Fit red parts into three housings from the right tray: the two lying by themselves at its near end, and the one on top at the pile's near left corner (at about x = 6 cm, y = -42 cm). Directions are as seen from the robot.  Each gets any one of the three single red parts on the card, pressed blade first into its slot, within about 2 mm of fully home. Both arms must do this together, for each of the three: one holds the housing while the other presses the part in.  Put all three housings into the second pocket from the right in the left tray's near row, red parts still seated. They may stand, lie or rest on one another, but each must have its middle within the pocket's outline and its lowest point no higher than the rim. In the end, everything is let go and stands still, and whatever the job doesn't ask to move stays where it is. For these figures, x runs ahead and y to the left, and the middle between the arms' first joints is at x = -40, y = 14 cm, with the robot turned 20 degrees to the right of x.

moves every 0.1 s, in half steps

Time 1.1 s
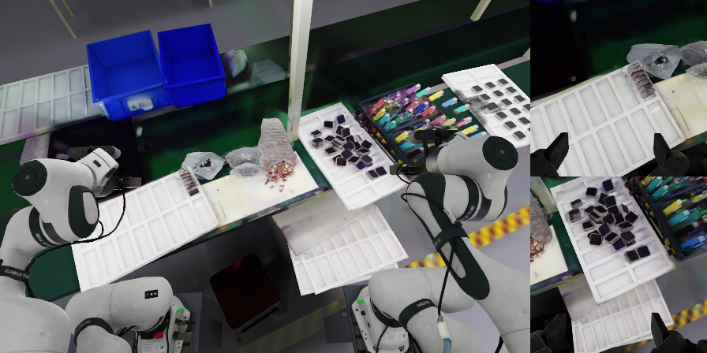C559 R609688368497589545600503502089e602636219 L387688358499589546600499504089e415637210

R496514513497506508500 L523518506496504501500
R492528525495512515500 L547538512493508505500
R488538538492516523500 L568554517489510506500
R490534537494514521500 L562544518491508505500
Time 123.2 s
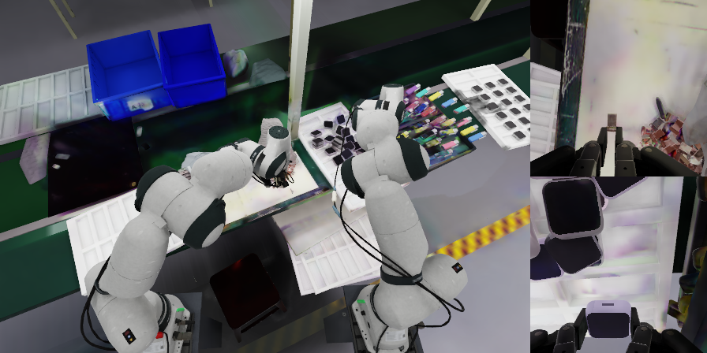C559 R630765427513592464594500535047e576655350 L509768400500600499449501586013e451640316

R503504505 L501504504
R503504505 L501504504
R503504505 L501502504
R504504503 L501502504
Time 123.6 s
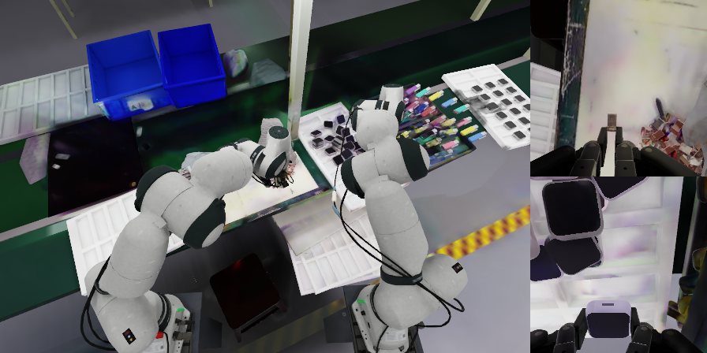C559 R630765427513592464594500535047e576655350 L509768400500600499448501586013e451640316

R504502503 L501502504
R504502503 L503502505
L503502505
R465476502504494513490 L496478497494496499490
R426450504508488524490 L489454492488494496490
R402434502511484532490 L484442487481492493490
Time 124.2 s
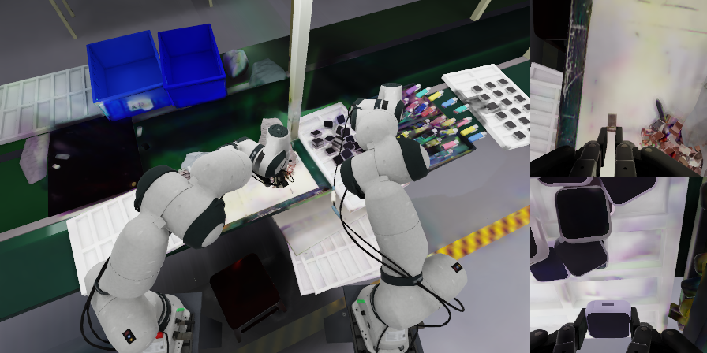C559 R627763428512593466593501538047e576653349 L509767400501600497447503585013e450640316

R389426496512484538490 L482436487477492490490
R389428488512486540490 L480438487474492488490e471480503
R419450485507490532490 L487456490482494489490e481486503
R420458479505490531490 L487462490482494489490
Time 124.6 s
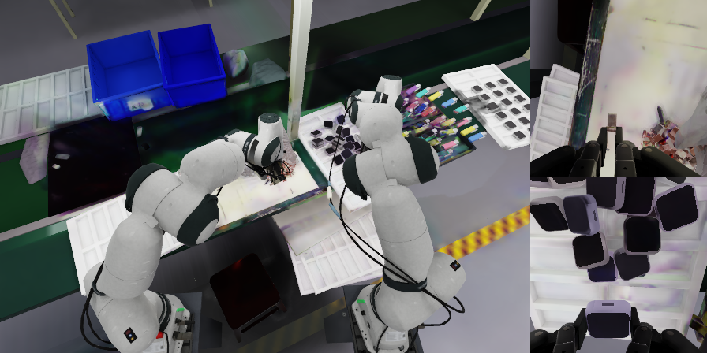C559 R614754429503596471589511544047e575644343 L506759399506599487444514582013e447637316

R415464476507488534490e521442461 L488464486480494487490
R403464476506486535490e521440457 L484460485478494486490
R422468479507490530490 L485466491482496487490
R420470481509490530490 L483464491482496485490
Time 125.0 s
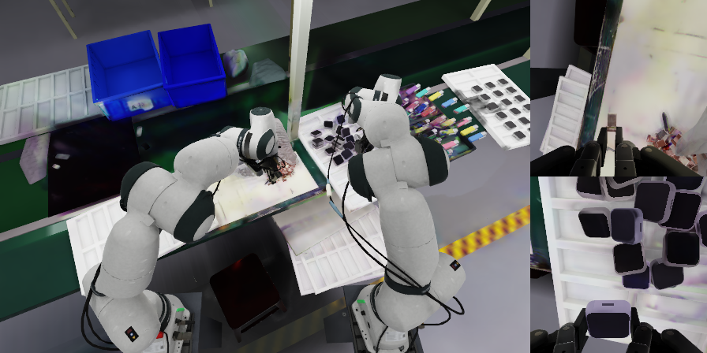C559 R602750426493596473585520549047e576638339 L503756398511597479443524578013e444636317

R416472478511488532490 L484462487483494483490
R405476474511488534490 L483460483481494481490
R425480477510490528490 L486466486484496485490
R423482475510490528490 L480466485485496483490
